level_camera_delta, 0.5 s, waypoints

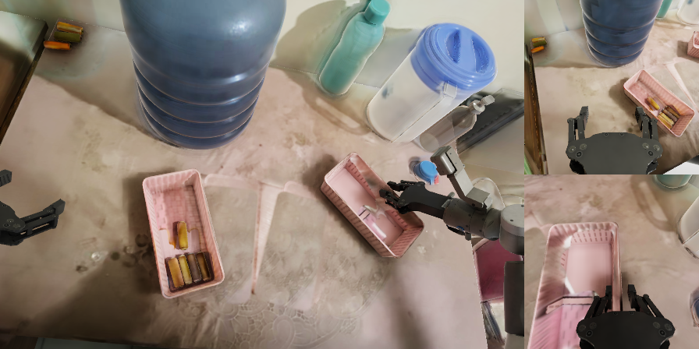R 432 655 286, -47 70 53, 75 -1 67, 25. L -206 461 155, 36 58 73, 90 0 -44, 72. Camera 706, 19 89 41, 98 -21 0

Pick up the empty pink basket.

R500491499499500500475
